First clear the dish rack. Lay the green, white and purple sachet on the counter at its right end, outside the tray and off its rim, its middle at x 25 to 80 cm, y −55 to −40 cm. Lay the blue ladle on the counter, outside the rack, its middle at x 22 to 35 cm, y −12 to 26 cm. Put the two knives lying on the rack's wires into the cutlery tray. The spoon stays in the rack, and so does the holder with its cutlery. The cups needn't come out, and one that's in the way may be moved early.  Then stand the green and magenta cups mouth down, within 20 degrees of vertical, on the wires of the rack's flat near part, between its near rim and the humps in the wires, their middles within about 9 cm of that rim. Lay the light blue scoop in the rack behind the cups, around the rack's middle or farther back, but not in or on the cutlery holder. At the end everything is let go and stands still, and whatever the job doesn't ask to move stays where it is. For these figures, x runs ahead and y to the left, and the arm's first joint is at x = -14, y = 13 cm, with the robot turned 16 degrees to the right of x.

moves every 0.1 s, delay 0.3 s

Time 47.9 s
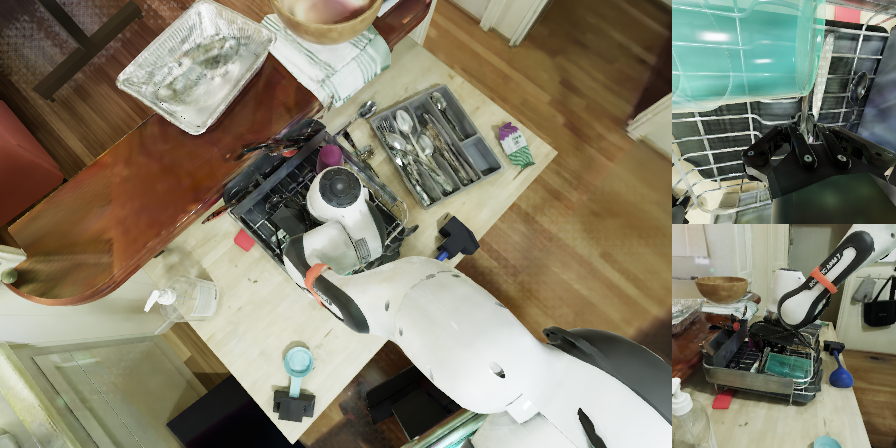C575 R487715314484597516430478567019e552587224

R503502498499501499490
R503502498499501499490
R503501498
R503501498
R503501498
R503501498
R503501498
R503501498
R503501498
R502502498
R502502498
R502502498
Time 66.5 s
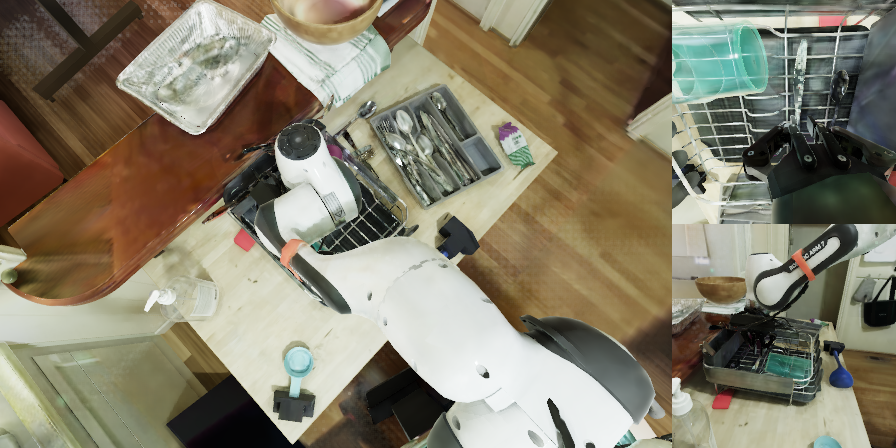C575 R483710318497600503431495572022e548595227

R501511500
R501511500
R501512500
R501510500
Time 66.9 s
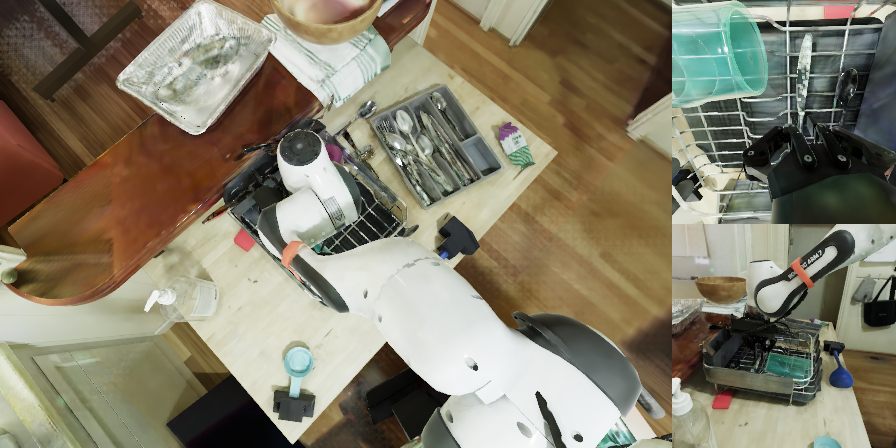C575 R483713318497600503431496572022e548596228

R501508500
R501505500
R500504500
R501503500500498501478
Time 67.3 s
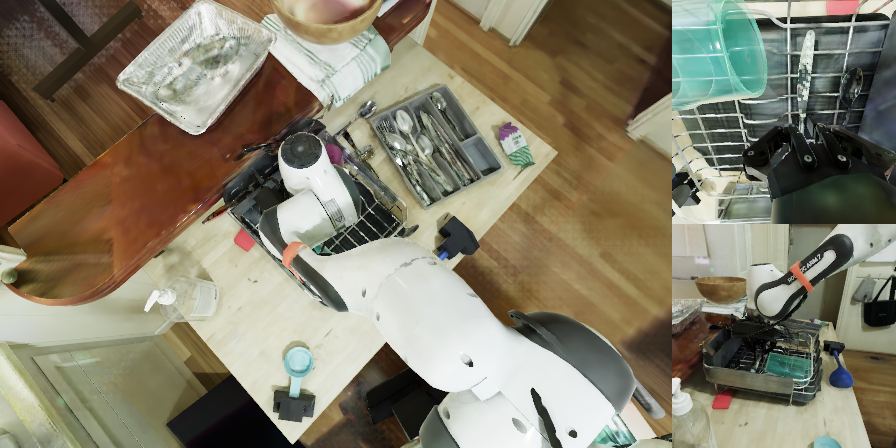C575 R483715318497600503431496572022e547597228

R501502500500498500478
R501501499500498500481
R501500499500499500489
R501500499500499500489
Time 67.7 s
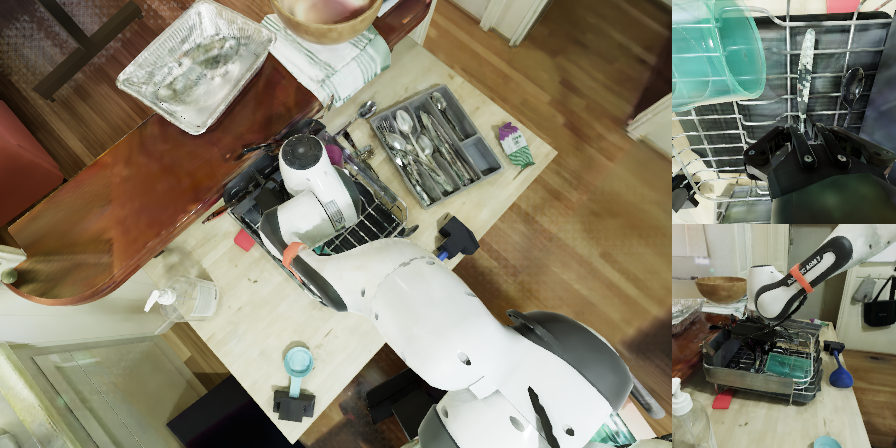C575 R483716318496600504431495572011e547598229

R501500499500499500489
hold
hold
hold
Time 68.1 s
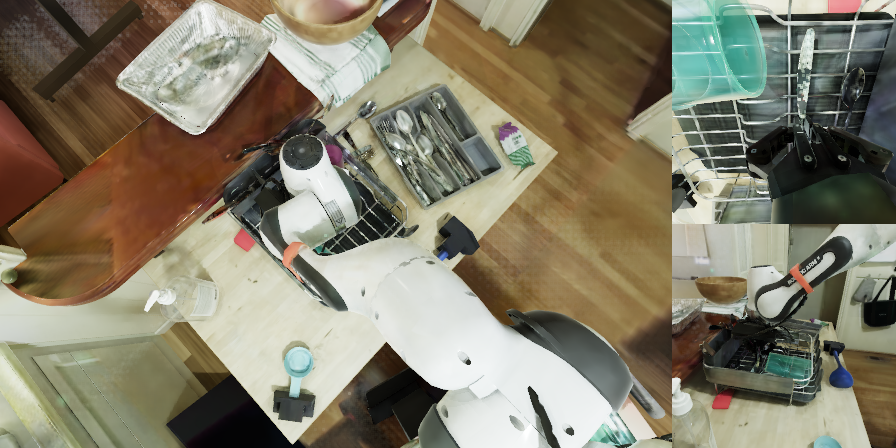C575 R483716318496600504430495571011e547598229

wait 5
R501486499
R501471499
R505453498
R508436496499499499490
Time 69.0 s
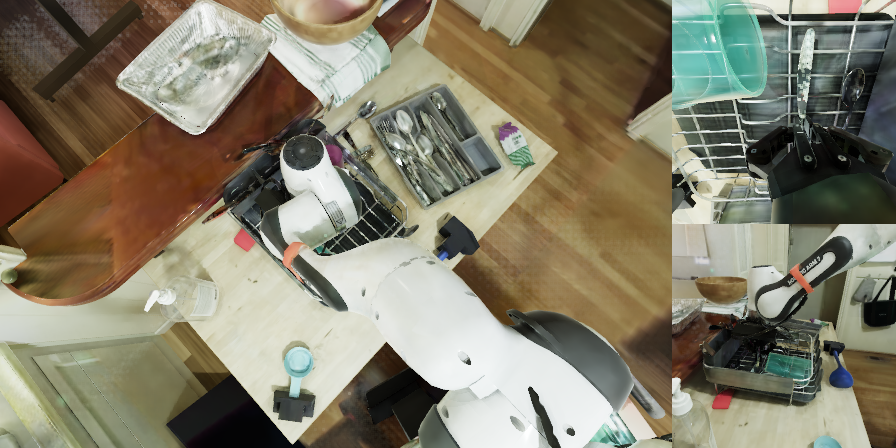C575 R483716318496600504430495571011e548597228

R518423495499497498490
R527417494499495497490
R537430499499490497490
R544446503499487496490
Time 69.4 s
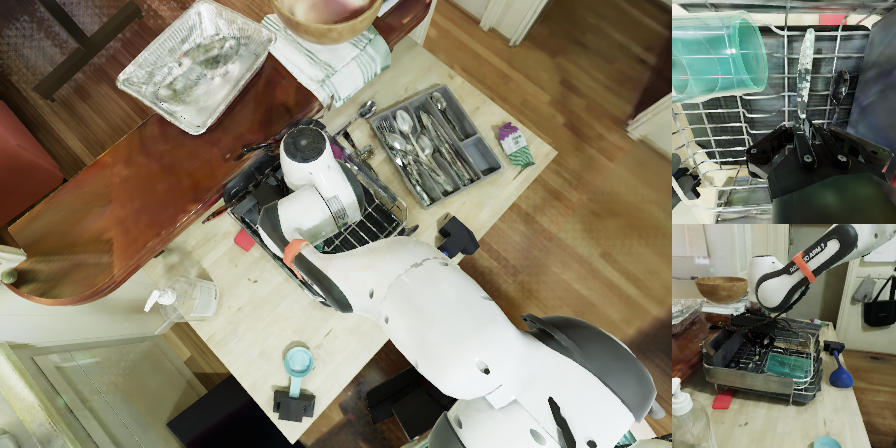C575 R483704319494600504430493571011e551591226

R543464506500486496490
R545479512500485496490
R546487516500484495490
R548490519500482495490
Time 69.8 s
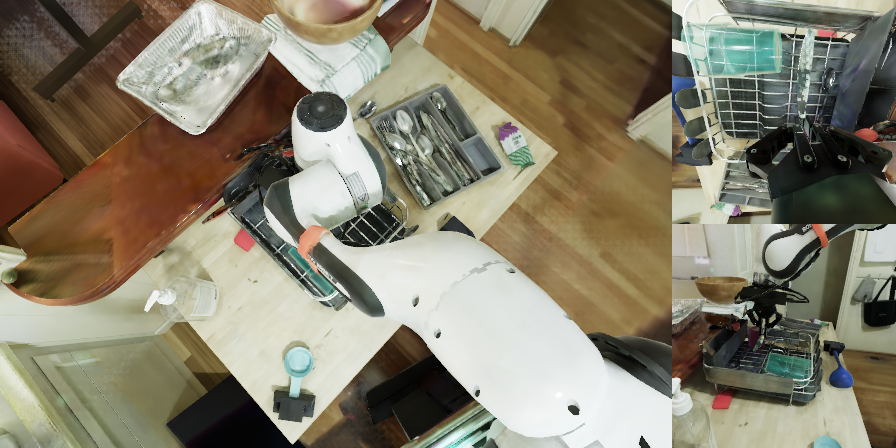C575 R492687320493600503423493563011e557582224

R548490522500482496490
R548489523500481496490
R547488523499481496490
R534488515499486497490
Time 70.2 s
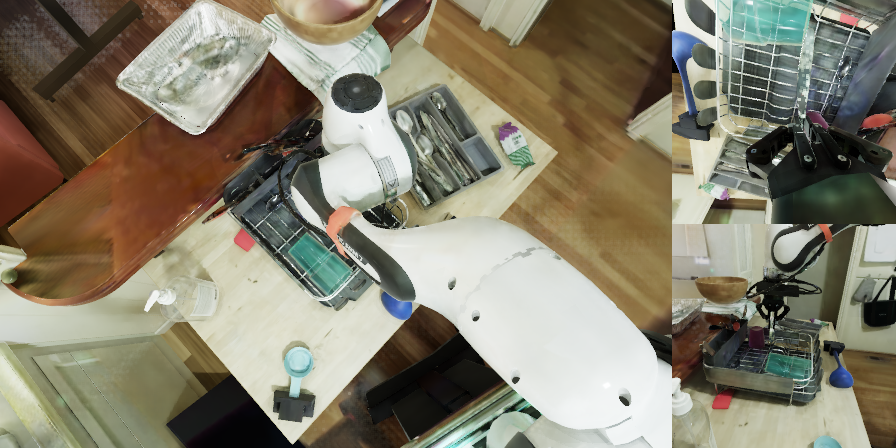C575 R505687326494600503413494549011e562579225

R532488515499486497490
R533488517500485497490
R538489520500483497490
R543490524500482497490
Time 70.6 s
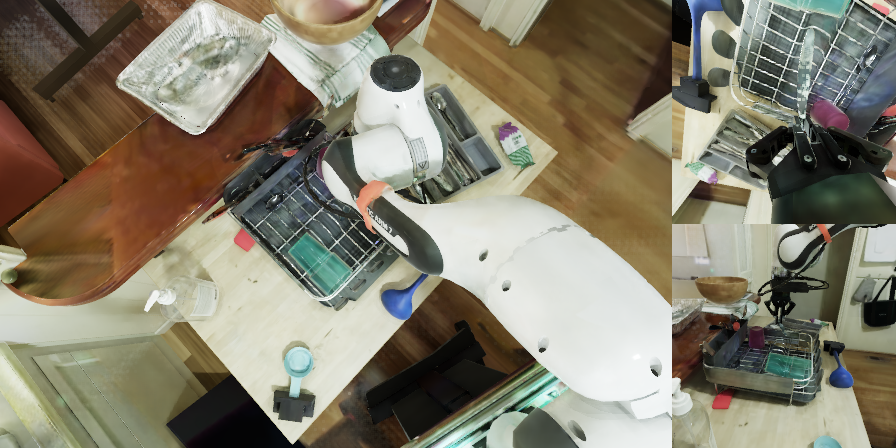C575 R517686332495600502406494535011e566579229

R545492526499481496490
R543493527499481496490
R541495529499482496490
R539499532500482496490
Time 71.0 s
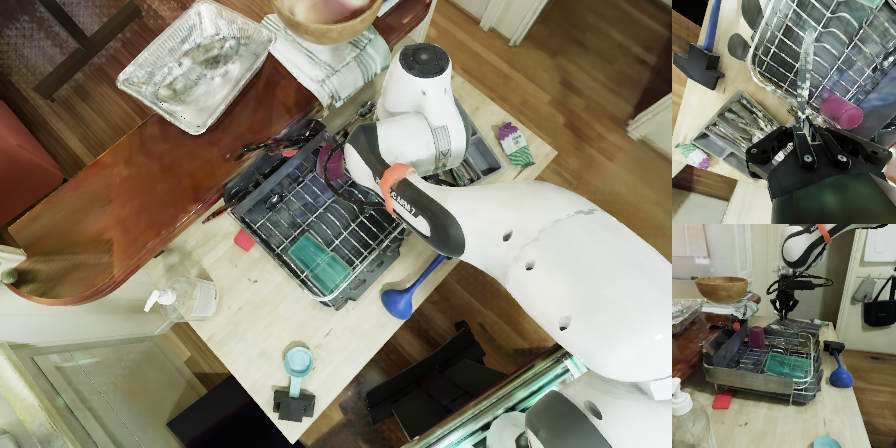C575 R528687338495600502402495518011e570579231

R539502535500482496490
R527502528500487496490
R526505530500487496490
R527507532499487496490
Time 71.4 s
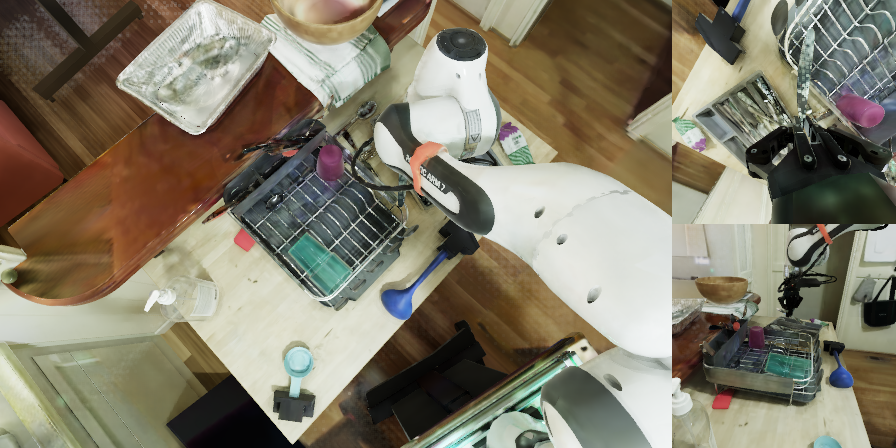C575 R539687343495600501400495502011e574580234

R532509536499485496490
R528507532499488496490
R529510534500488496490
R529512534500487496490
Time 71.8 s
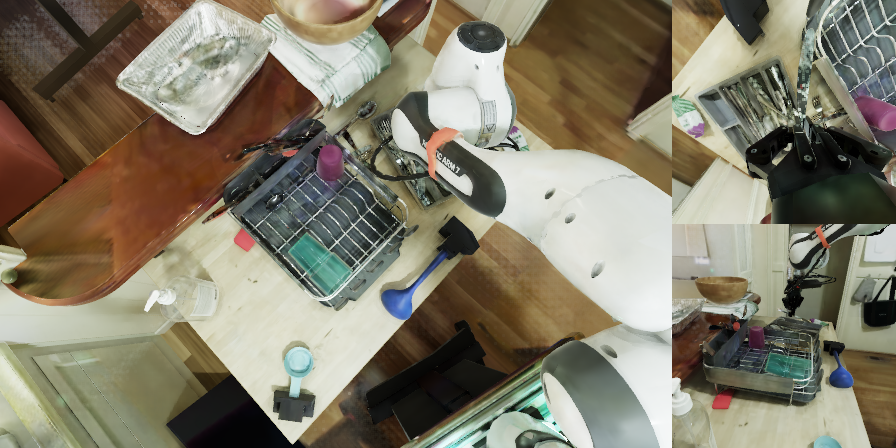C575 R549690350495600500401496487011e577583239

R531514537500485496490
R525511532499488496490
R527513533499487496490
R528514534500486496490
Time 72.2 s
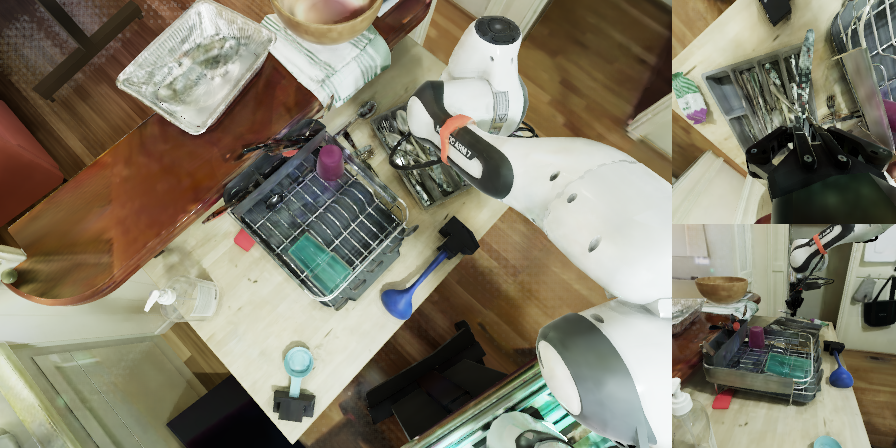C575 R557694356496600500403496477011e579588244

R531517537500484496490
R525513531500488496490
R521521528499491496490
R517527525499493496490
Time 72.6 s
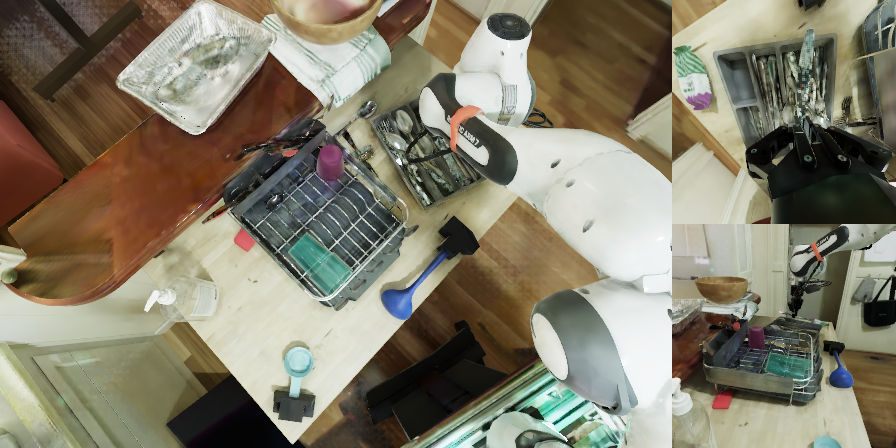C575 R566700364497600500408497462011e583596250

R514531523500494496490
R511525520500495496490
R508523517500497497490
R504518516501498497490
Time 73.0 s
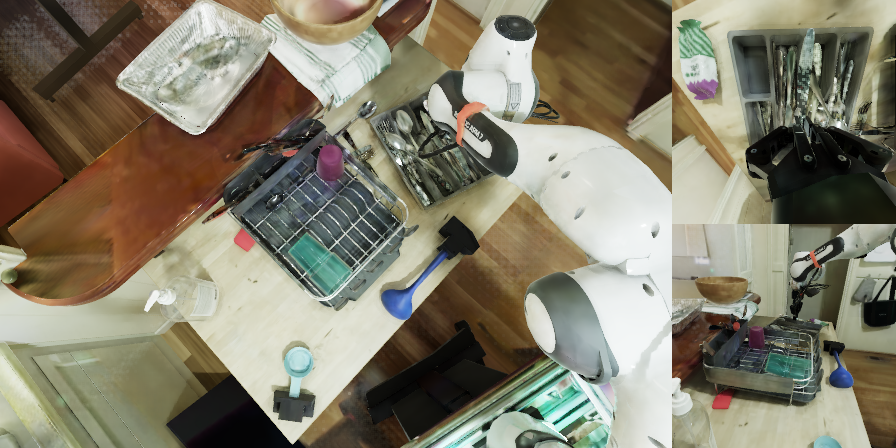C575 R571708368497600499411497455011e585604255

R503515514501498497490
R502513513502499497490
R502508513502499497490
R502507513502499497490
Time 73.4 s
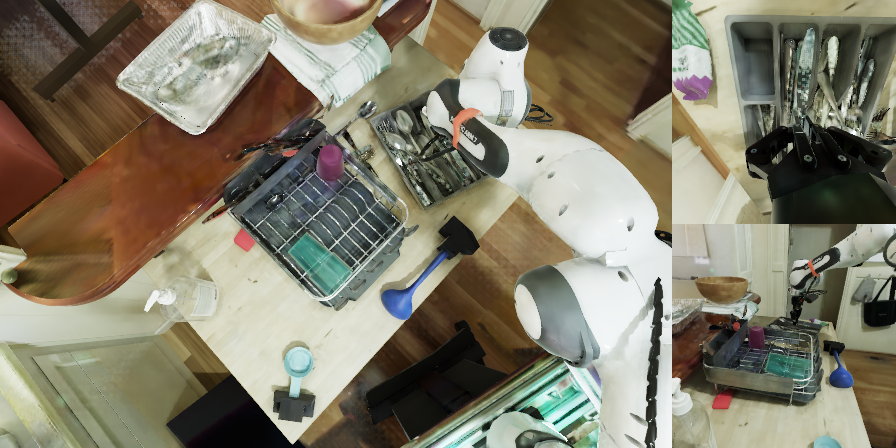C575 R573716369497600498412497453011e586610257

R502506513502499497490
R502506514502499497490
R503507513502499497490
R503507513502499497490
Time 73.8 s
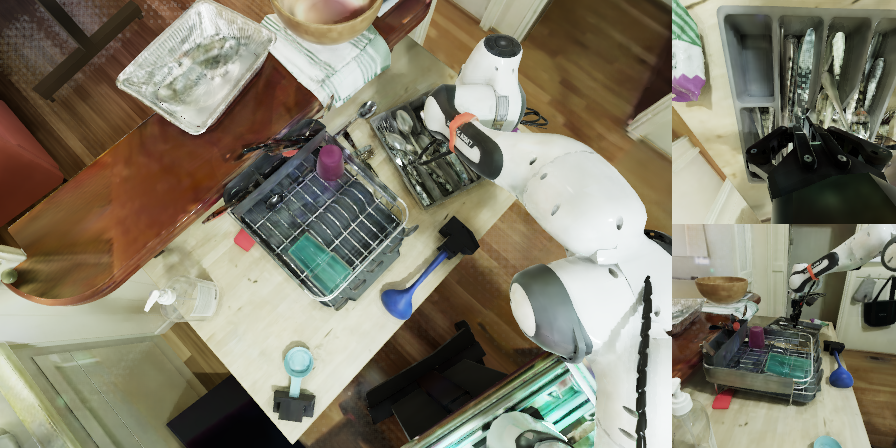C575 R572720369498600498412497453011e586612258

R503506513502499497490
R503503513502499498490
R502500513502499498490
R502498513502500498490
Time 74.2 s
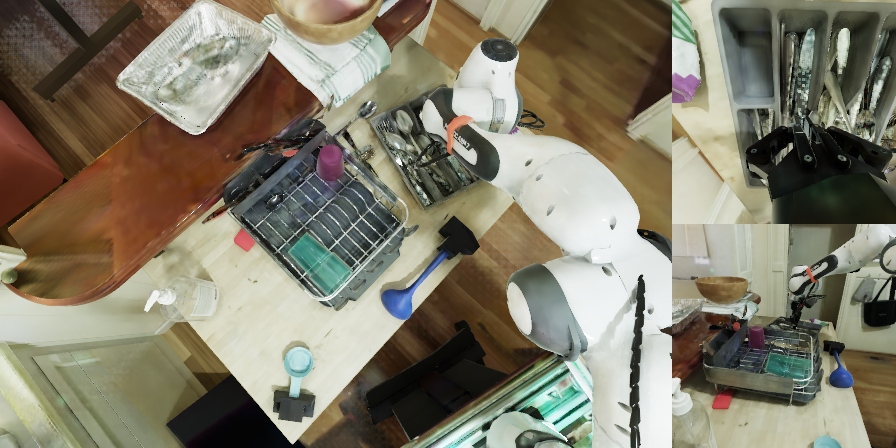C575 R572722369498600498412497453011e586614259

R502497513502500498490
R502497513502500497490
R502497512502500497490
R502497511502500497490
